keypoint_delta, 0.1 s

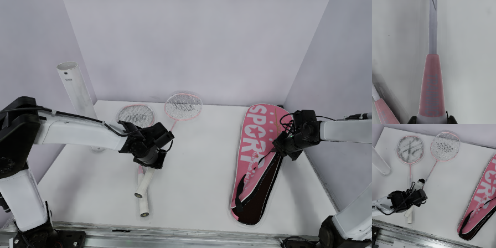R 384 601 526, -21 87 44, -67 -46 59, 2. L -103 590 456, 10 88 46, 96 3 -27, 25. Camera 670, 2 66 75, 100 -2 0

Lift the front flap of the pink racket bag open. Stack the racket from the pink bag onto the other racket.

R481498513550518445554533443 L450494472451494524496496499
